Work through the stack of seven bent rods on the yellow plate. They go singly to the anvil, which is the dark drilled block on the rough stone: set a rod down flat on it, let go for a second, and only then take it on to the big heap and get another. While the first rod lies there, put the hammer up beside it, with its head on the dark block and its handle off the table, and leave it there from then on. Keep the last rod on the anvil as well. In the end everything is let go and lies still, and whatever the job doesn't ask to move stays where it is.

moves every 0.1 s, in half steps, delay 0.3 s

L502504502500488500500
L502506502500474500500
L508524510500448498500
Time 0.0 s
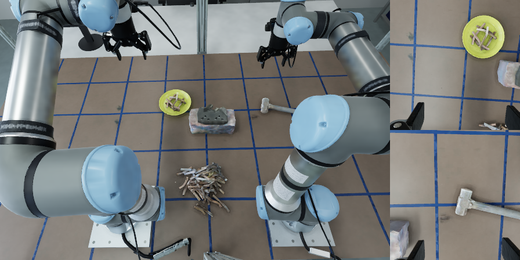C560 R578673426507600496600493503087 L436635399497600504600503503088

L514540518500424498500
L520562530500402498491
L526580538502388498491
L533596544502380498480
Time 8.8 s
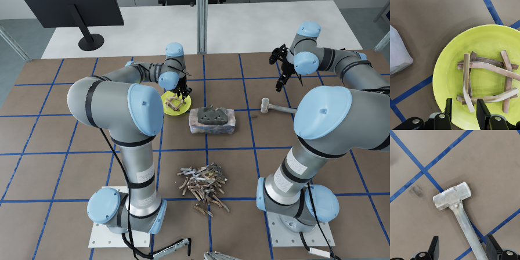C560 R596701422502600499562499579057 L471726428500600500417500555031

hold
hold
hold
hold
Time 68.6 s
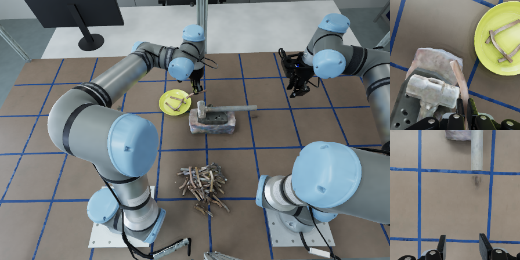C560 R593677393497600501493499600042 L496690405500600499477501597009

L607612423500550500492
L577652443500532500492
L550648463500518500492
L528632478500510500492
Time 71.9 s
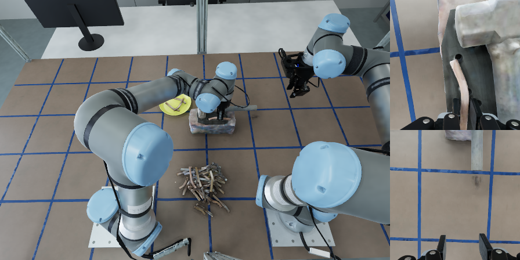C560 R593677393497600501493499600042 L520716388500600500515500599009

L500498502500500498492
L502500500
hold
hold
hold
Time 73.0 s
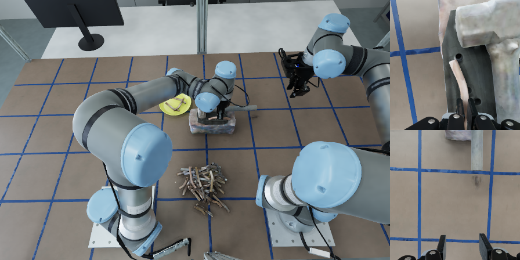C560 R593677393497600501493499600042 L520713388500600500515500599009

L464384374500578500492
L454426343500596500492
L448484321500606500492
L444526313500610500492
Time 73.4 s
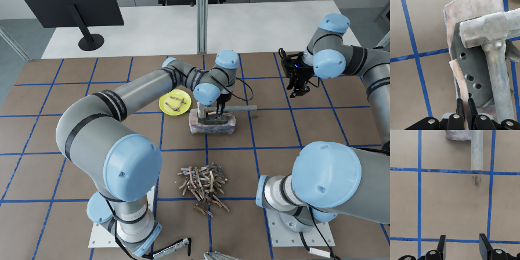C560 R593677393497600501493499600042 L518695379500600500533500594009

L444562313500608500492
L446584317502606500492
L446602321502602500492
L448614327502598500492
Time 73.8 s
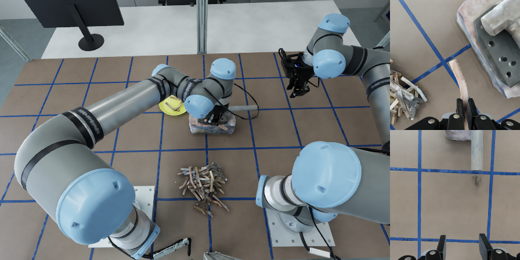C560 R593677393497600501493499600042 L512694360500600500567500574009

L450624335500594502492
L452632341500590502492
L458622367500572502492
L465612390500554500492
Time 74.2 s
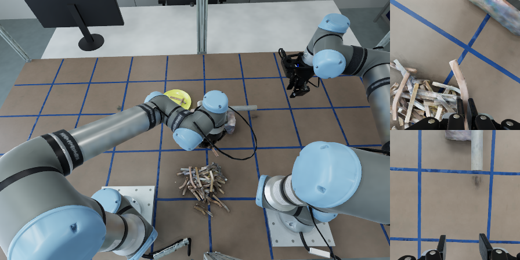C560 R593677393497600501493499600042 L506709336500600500593500536009

L475590426500534500492
L485572454500520500492
L492550474500510500492
L496532486
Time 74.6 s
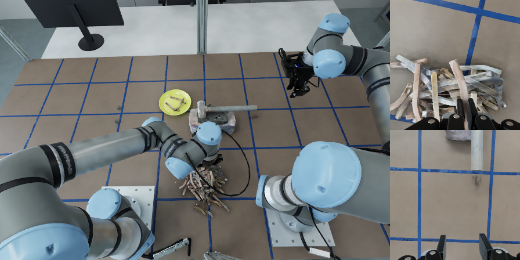C560 R593677393497600501493499600042 L501722323500600500599500512009

L498518492
L498510496
L500506498500500502516
L500504498500500502516
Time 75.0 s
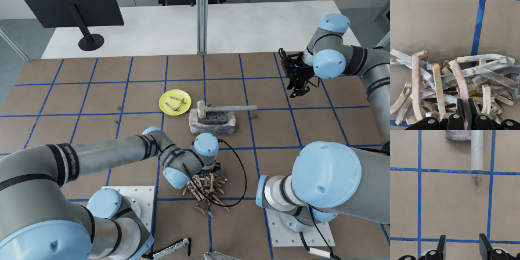C560 R593677393497600501493499600042 L501727320500600500600500509009

L500502500500500502516
L500500502500500500516
L500498502500500500506
hold
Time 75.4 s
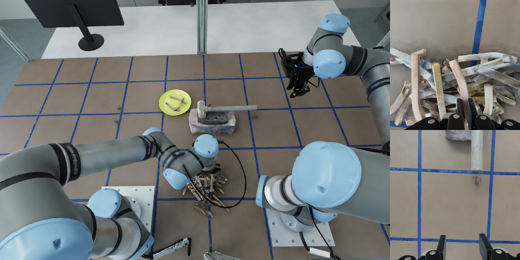C560 R593677393497600501493499600042 L500728320500600500600500509021

hold
hold
hold
hold
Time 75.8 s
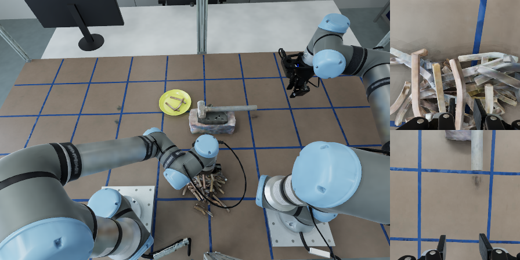C560 R593677393497600501493499600042 L500727320500600500600500509024

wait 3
L500478502
L498456504
L490434536500472500500
L481420568500446500500
L469424604500416500500
L460432633500394500500
L454444653500382500500
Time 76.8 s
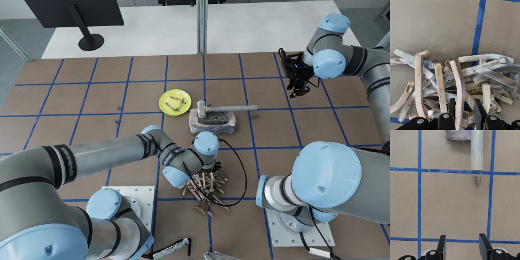C560 R593677393497600501493499600042 L500722322500600500599500514024

L450454665500374500500
L448466675500372500500
L446474679500370500500
L444482685500370500505
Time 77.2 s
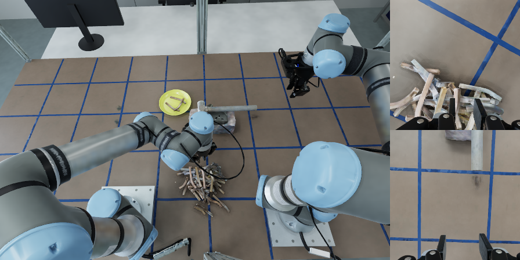C560 R593677393497600501493499600042 L495714339500600500584500555024

L442488687500368500505
L442494689500368500506
L441500691500368500506
L441506691500368500500
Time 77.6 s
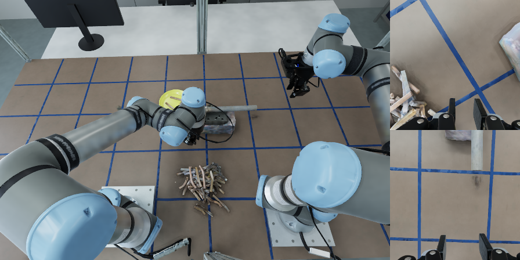C560 R593677393497600501493499600042 L489710363500600500537500593026

L441512691498370500500
L443520693500370500500
L443528693500370500500
L443540693500370500500
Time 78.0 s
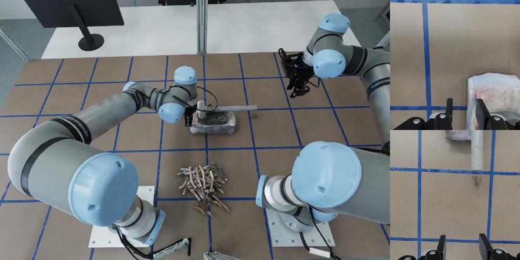C560 R593677393497600501493499600042 L483710383500600500490500599030

L443550693500368500500
L444574685500378500500
L448594675500388500500
L460600635500418500500
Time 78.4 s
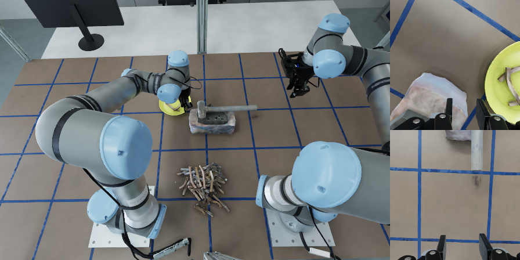C560 R593677393497600501493499600042 L476714406500600500440500580030

L471600598500446500500
L481576558500470500500
L490552532500486500500
L494530516500494500500
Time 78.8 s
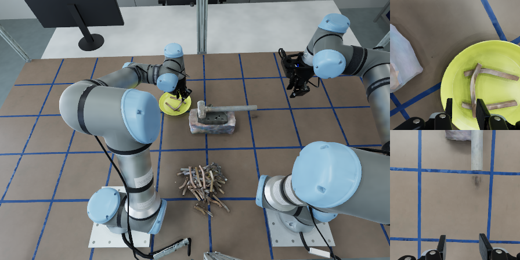C560 R593677393497600501493499600042 L470725426500600500411500546030

L498516508
L498508504
L500504502
hold
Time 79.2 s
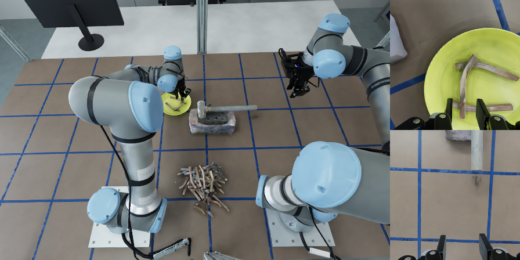C560 R593677393497600501493499600042 L469730429500600500409500542030

hold
hold
hold
hold
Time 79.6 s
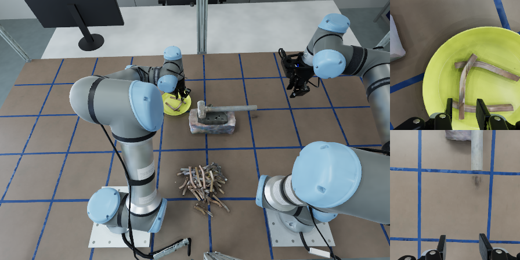C560 R593677393497600501493499600042 L469731429500600500409500542030

L498518496
L496534494
L494552492
L494564490
L494562492
L496558492
L498542494
L498528496
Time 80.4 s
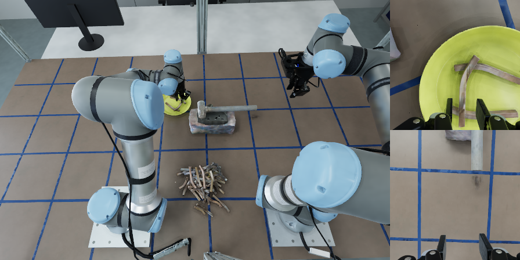C560 R593677393497600501493499600042 L469737429500600500409500542030

L498516496
L498510498
L498506498498500500470
L500504498498500500470
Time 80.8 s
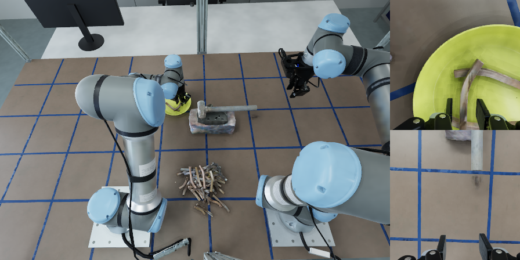C560 R593677393497600501493499600042 L468741428500600500409500542030

L500502498500500500470
hold
L500500500500500500485
L500498500500500500492
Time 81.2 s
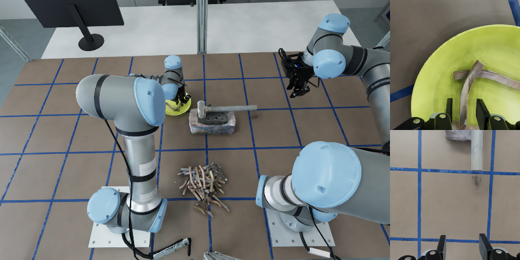C560 R593677393497600501493499600042 L468742428500600500409500542012

L500498500500500500492
L502476500500500500492
L502454498
L516406488500510500492
L530364480502520500492
L551336461502534500492
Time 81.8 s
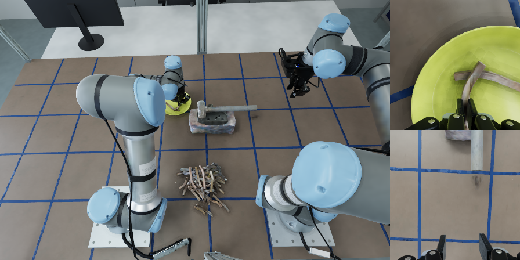C560 R593677393497600501493499600042 L468740428500600499409500542009

L569318449502544500492
L585316435500554500492
L597316425500560500492
L609324413500564500492
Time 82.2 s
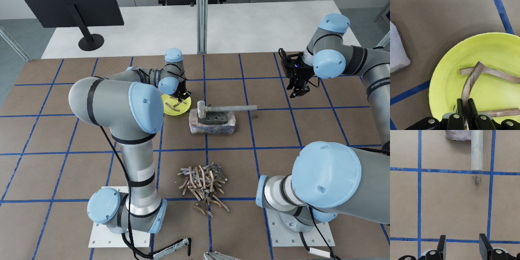C560 R593677393497600501493499600042 L473723424500600500415500553009

L617330406500568500492
L629342396502574500492
L635354390502578500492
L646386382502584500492
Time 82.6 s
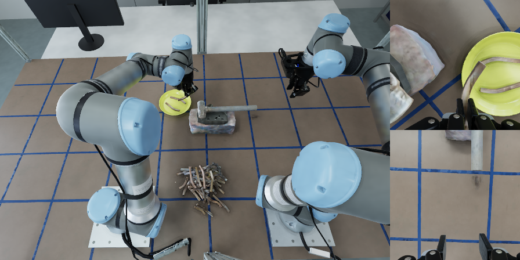C560 R593677393497600501493499600042 L484704415500600499429501570009

L654414374502588500492
L648482380500584500492
L639542388500578500492
L607606413500558500492
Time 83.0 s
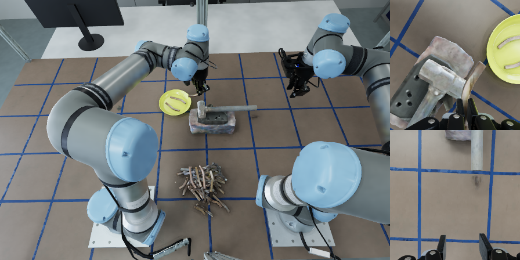C560 R593677393497600501493499600042 L501689402500600500455500589009

L581654435500540500492
L551658459500524500492
L530646476500512500492
L516616486500506500492
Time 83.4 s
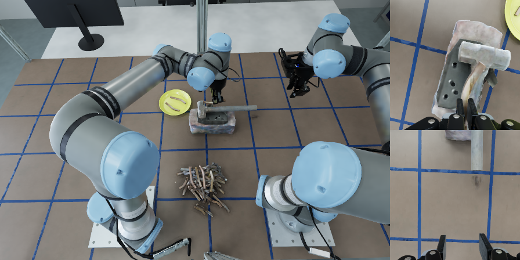C560 R593677393497600501493499600042 L517697389500600499485501599009

L508590492
L504558496
L502536498
L502520498
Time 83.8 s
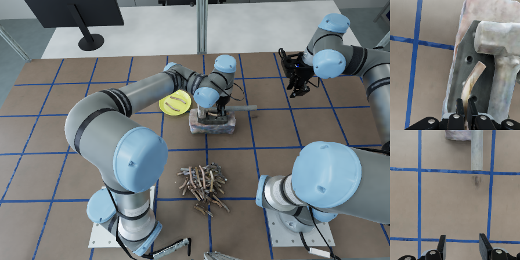C560 R593677393497600501493499600042 L519712387500600499489501599009

L502510500
L502506500502500500522
L502504500502500500522
L502504500502500500522
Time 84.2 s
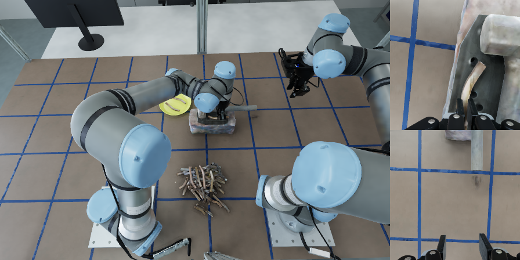C560 R593677393497600501493499600042 L520715387500600499489501599009

L500504500500500500522
L500502500500500500511
hold
hold
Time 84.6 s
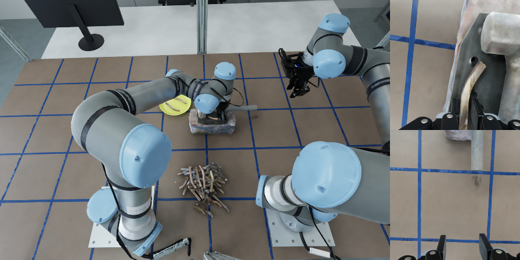C560 R593677393497600501493499600042 L520716387500600500489500599031

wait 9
L500500500500500500470
L500500500500500500470
L500500500500500500470
hold
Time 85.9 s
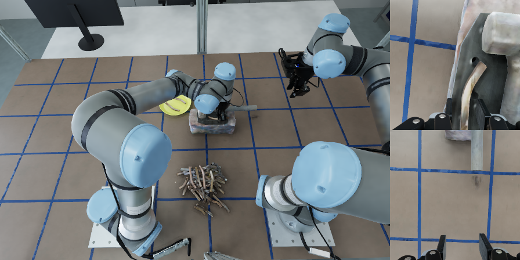C560 R593677393497600501493499600042 L520716386500600500489500599030

L500500500500500500485
L500500500500500500492
L500500500500500500492
L500500500500500500492
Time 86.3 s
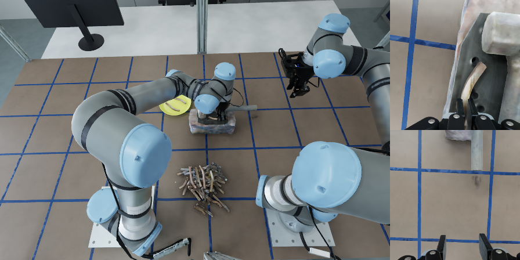C560 R593677393497600501493499600042 L520716386500600500489500599009

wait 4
L500478500
L500458500
L496412490500506500492
L492372480500512500492
L475358444500536500492
L463356410500556500492
L444394371500578500492
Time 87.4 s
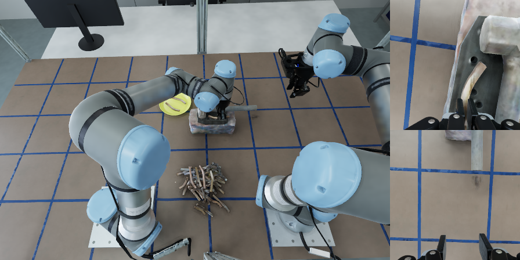C560 R593677393497600501493499600042 L519710386500600499490501599009

L432434341500594500492
L424486323500600500492
L420522315500604500492
L420554315500602500492
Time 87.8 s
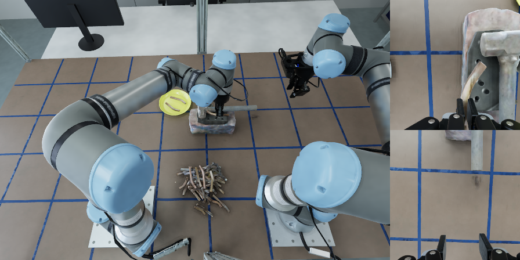C560 R593677393497600501493499600042 L515694375500600500514500599009

L420576319502600500492
L422596323502596500492
L424608329500592500492
L428620337500588500492
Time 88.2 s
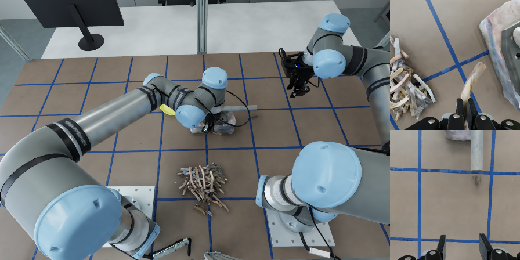C560 R593677393497600501493499600042 L505697353500600499554500584009

L430630345500584500492
L442624375500566500492
L455618401500548500492
L469596434500528500492
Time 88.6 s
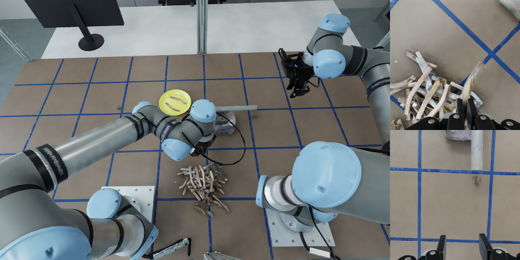C560 R593677393497600501493499600042 L495712331500600500584500555009

L481578460500516500492
L490554478500508500492
L494534488
L498520494
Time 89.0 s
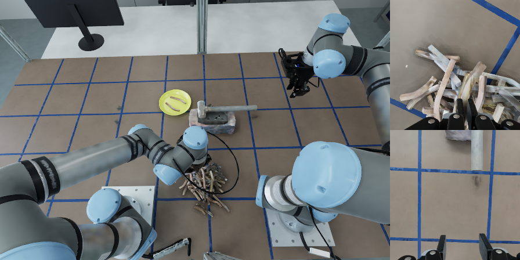C560 R593677393497600501493499600042 L491723322500600500591500542009

L498510496
L498506498500500500516
L498504498500500500516
L500504498500500500516
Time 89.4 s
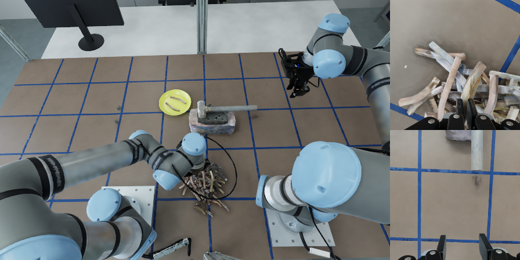C560 R593677393497600501493499600042 L491727321500600500592500540009

L500502500500500500516
L500502500500500500506
hold
hold
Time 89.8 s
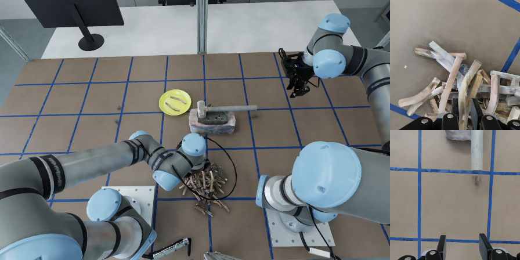C560 R593677393497600501493499600042 L491727321500600500592500540024

hold
L498478504
L498456508
L485440552500494500500
L471432594500488500500
L456440643500482500500
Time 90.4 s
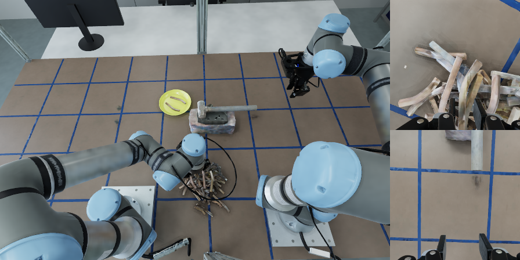C560 R593677393497600501493499600042 L490726321500600500592500540024

L444448675500478500500
L437462697500474500500
L433472707500474500500
L429482713500474500505
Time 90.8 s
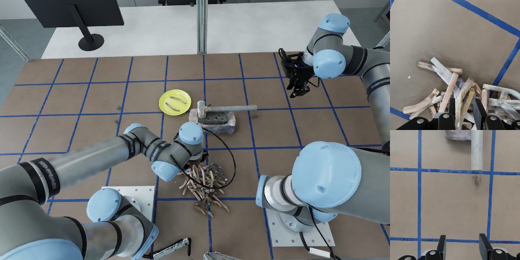C560 R593677393497600501493499600042 L486719335500600500589500546024

L429490717500474500505
L427498717500474500506
L427504719500474500506
L427512719500476500500
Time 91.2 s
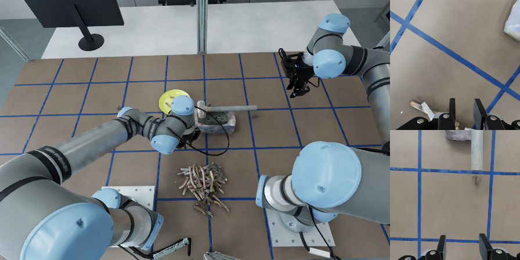C560 R593677393497600501493499600042 L479716360500600500583500555026

L427518719502476500500
L427528719502476500500
L429536717502476500500
L431556707500476500500
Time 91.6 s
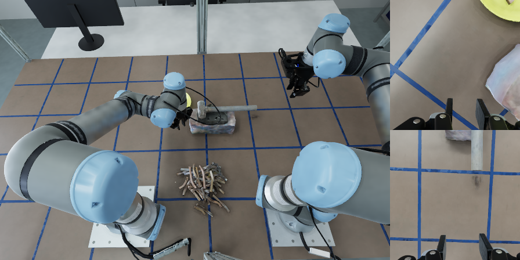C560 R593677393497600501493499600042 L471717383500600499578500563030

L435572697500478500500
L448580655500484500500
L462582615500488500500
L475562572500494500500
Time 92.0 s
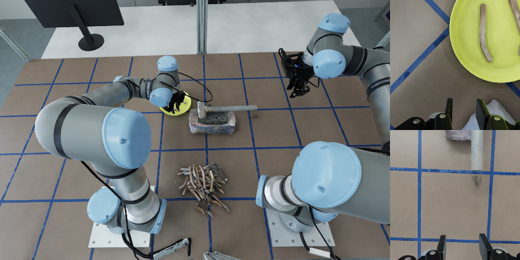C560 R593677393497600501493499600042 L462723411500600500571500571030

L487542540
L492524522
L496512512
L496504508
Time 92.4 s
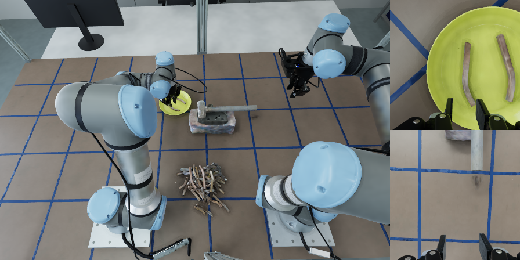C560 R593677393497600501493499600042 L459732421500600499568501573030

L498500506
L498500504
hold
hold
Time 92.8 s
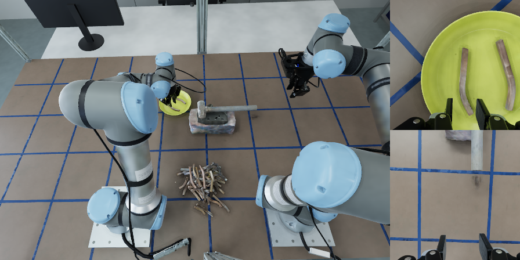C560 R593677393497600501493499600042 L458733422500600499568501573030

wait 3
L494516504
L488532508
L486550510
L484562510
L488562506
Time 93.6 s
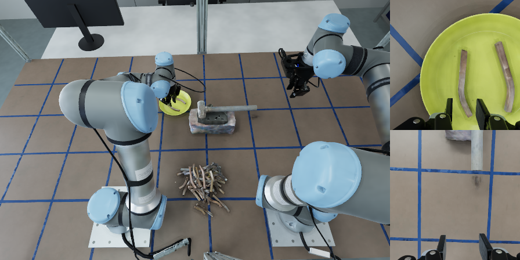C560 R593677393497600501493499600042 L458733423500600500568500573030

L492558504
L496542502
L498530500
L500518498
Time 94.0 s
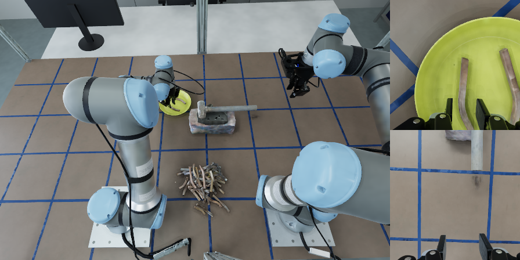C560 R593677393497600501493499600042 L456740425500600500568500573030

L500510498
L500506496500498500471
L500506496500498500471
L500504496500498500471
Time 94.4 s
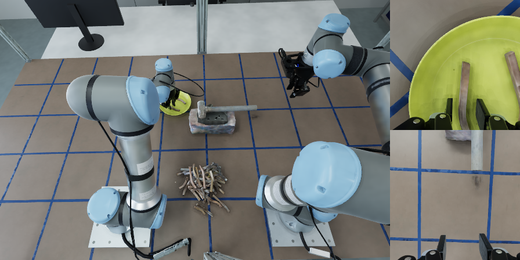C560 R593677393497600501493499600042 L456743425500600500568500573030

hold
L500502500500500500485
L500500500500500500492
L500500500500500500492
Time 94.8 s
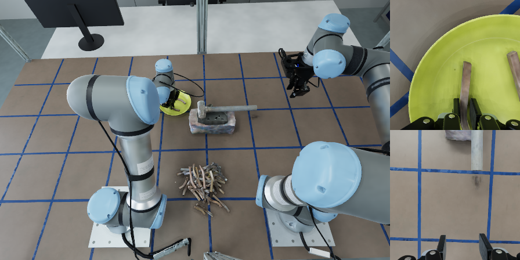C560 R593677393497600501493499600042 L456744425500600500568500574009

L500478500500500500492
L500454498
L514406490500496500492
L528362486500492500492
L550332473500486500492
L570314463500480500492
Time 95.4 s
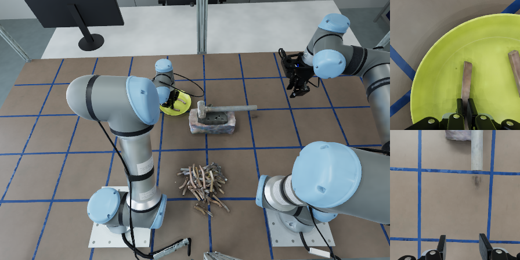C560 R593677393497600501493499600042 L456740424500600500567500574009

L587308451502476500492
L601308441502472500492
L615316432502468500492
L625322426502466500492
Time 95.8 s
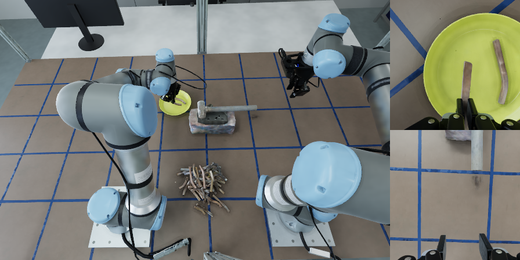C560 R593677393497600501493499600042 L462722421500600499562501578009

L635332418500464500492
L643342414500464500492
L653358406500460500492
L661374402500458500492
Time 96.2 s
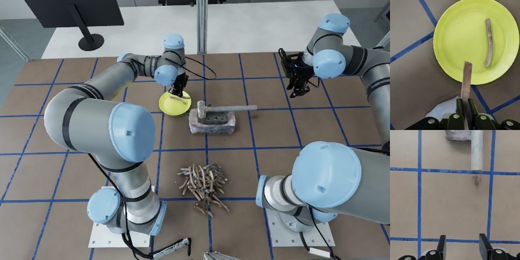C560 R593677393497600501493499600042 L476701413500600500551500586009

L671416396502456500492
L677454392502454500492
L663522400502458500492
L645580412502462500492
